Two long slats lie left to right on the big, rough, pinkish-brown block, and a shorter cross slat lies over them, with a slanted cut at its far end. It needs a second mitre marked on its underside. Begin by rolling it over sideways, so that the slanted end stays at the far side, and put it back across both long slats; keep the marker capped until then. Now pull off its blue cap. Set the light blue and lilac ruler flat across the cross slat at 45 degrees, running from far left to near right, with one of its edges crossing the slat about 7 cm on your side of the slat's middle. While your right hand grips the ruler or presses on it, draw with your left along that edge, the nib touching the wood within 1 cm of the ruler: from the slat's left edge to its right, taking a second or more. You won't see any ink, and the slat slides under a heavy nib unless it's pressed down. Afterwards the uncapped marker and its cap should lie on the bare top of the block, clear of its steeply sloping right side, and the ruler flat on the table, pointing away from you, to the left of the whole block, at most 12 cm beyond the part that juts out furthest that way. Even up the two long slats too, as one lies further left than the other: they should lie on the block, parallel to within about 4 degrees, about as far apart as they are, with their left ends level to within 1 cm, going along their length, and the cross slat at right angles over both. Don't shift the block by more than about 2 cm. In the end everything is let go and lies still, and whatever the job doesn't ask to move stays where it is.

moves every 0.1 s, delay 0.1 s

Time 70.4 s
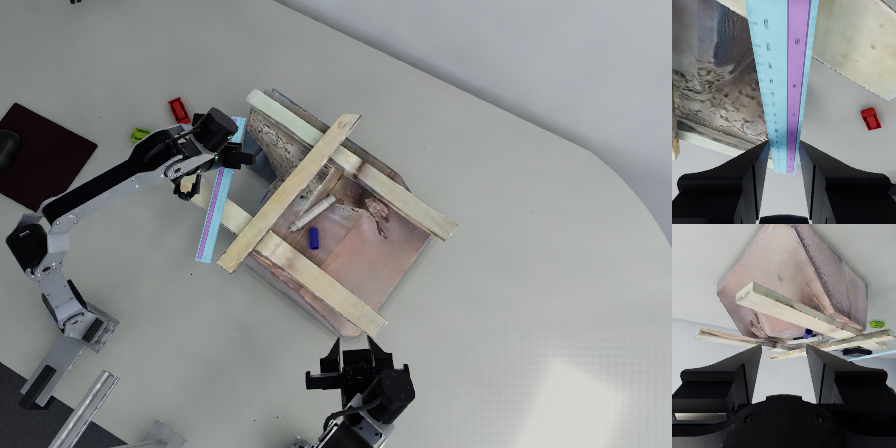C572 R506759282494566575400500491047 L442771376520586546403513518028

L472501528501510499490
L472504528501511499490
L473507527500513500490
L476506523500509500490
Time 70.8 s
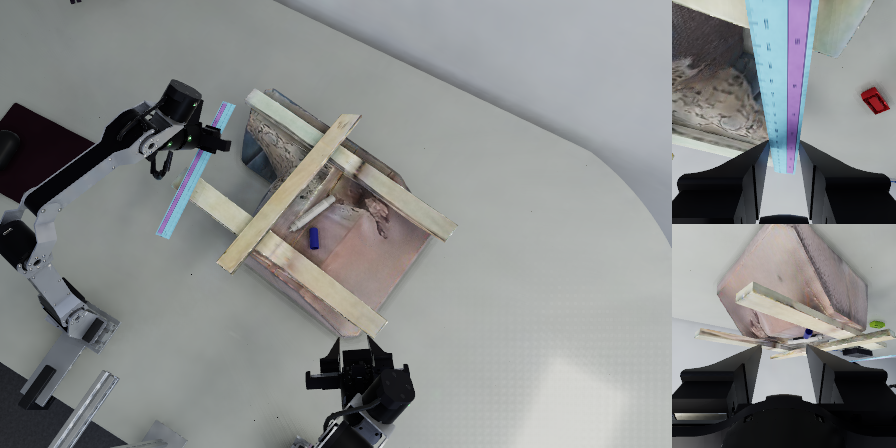C572 R506759282494566575400500491047 L433772385530586541408514537028

L479514521500507499490
L481523519500509500490
L484525514499506501490
L488530510
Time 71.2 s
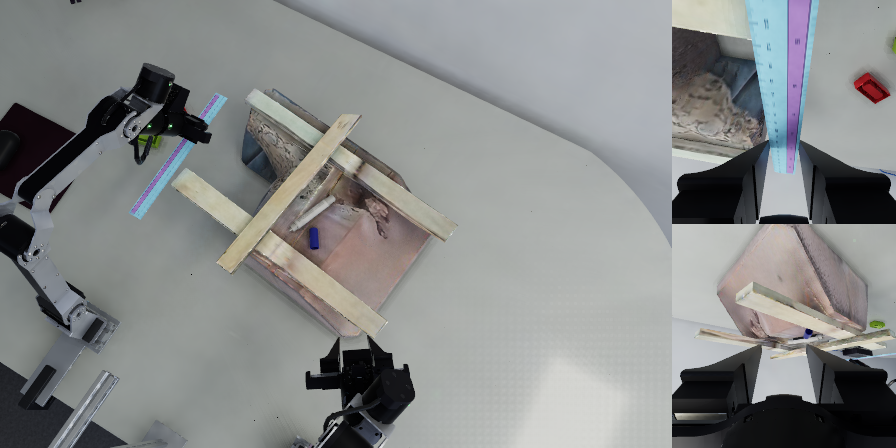C572 R506759282494566575400500491047 L424778394535586537414514549028

L493534507
L495539504
L495543501
L497544499
